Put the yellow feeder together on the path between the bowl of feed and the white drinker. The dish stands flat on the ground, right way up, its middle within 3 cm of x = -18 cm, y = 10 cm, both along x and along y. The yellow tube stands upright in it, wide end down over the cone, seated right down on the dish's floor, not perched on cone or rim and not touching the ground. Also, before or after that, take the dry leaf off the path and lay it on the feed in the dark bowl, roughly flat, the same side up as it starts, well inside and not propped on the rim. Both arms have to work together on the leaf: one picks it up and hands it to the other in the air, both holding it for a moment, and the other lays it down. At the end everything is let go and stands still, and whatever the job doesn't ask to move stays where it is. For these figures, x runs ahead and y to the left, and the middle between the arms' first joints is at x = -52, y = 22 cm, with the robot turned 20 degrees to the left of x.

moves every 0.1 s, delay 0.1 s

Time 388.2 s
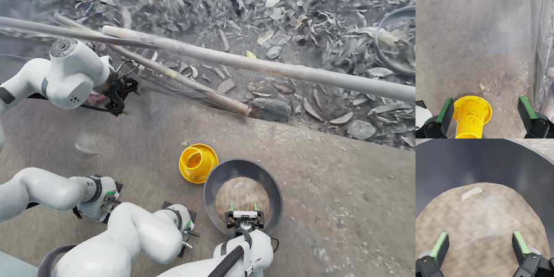C572 R504736243497569572600501504091e435596203 L396683340500600500548500588091e327593244

R497438482505502498500
R495437484505502498500
R494438485505501499500
R493456492504500500500
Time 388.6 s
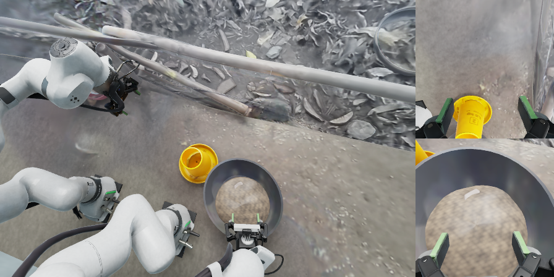C572 R505720234500569573600499502091e415598195 L396683340500600500548500588091e327593244

R492475499503499501500
R490491505502498502500
R489499508502497504500
R488502508501497504500
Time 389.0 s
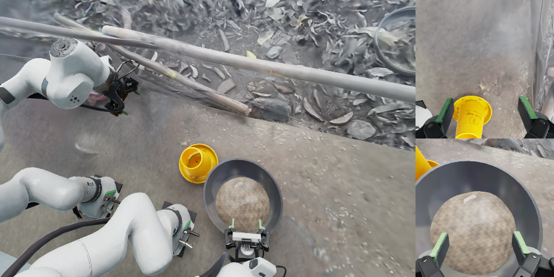C572 R506711232503567574600496500091e404601192 L396683340500600500548500588091e327593244

R489503507501497504500
R491503505501498503500
R493504502
R496504501
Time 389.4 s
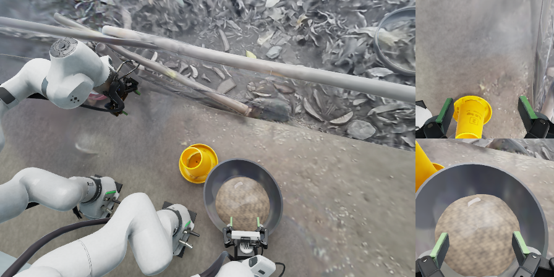C572 R504711233500566575600499502091e404600193 L396683340500600500548500588091e327593244

R498503500
hold
hold
hold
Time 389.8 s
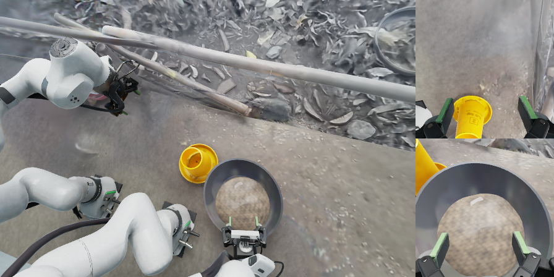C572 R503712233498566575600500502091e405600193 L396683340500600500548500588091e327593244

hold
hold
hold
hold
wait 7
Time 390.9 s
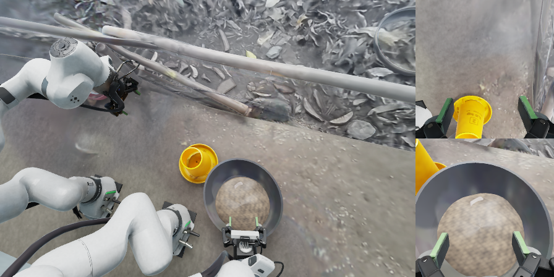C572 R503712233498566575600500502091e405600193 L396683340500600500548500588091e327593244

hold
hold
hold
hold
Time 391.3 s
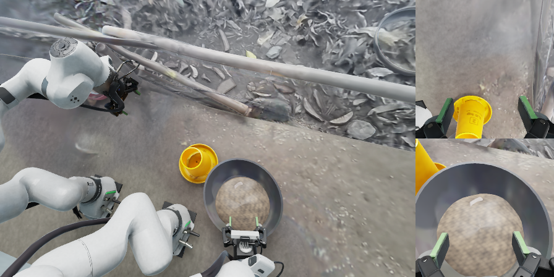C572 R503712233499566575600500502091e405600193 L396683340500600500548500588091e327593244

done
